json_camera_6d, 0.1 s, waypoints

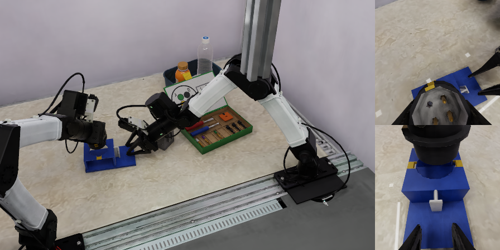R -191 79 1268, -81 53 24, -17 -62 77, 40. L -291 24 1198, 14 10 99, 98 12 -15, 56. Camera 909, -1 -77 -64
{"right": {"position": [-0.191, 0.079, 1.268], "rotation": [-0.556, -0.583, -0.592, -0.171, -0.617, 0.768], "gripper": 0.040}, "left": {"position": [-0.291, 0.024, 1.198], "rotation": [0.128, -0.988, 0.080, 0.982, 0.116, -0.147], "gripper": 0.056}}

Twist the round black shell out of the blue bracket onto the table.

{"right": {"position": [-0.171, 0.032, 1.229], "rotation": [-0.491, -0.654, -0.576, -0.092, -0.619, 0.780], "gripper": 0.040}, "left": {"position": [-0.291, 0.009, 1.185], "rotation": [0.126, -0.989, 0.082, 0.982, 0.112, -0.153], "gripper": 0.016}}
